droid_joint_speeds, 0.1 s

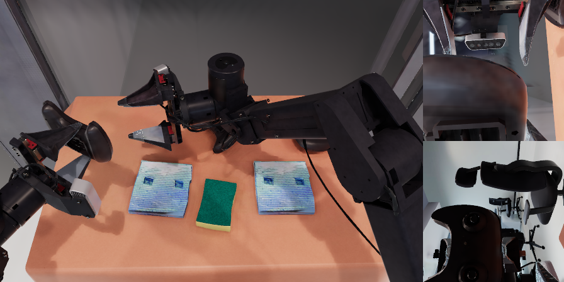R joints 36 132 88 43 -70 87, 360 139 199, -25 97 -2, -1 -2 -100, 81. L joints 0 59 6 55 29 90, 302 217 210, 86 -51 -1, -1 0 -100, 69. Camera -38 -1 649, 62 0 -79, 0 -100 0

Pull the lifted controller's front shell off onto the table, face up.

[0.03, -0.03, -0.06, 0.09, 0.03, 0.03, 0.00, 0.00, 0.00, 0.00, 0.00, 0.00, 0.00, 0.66]
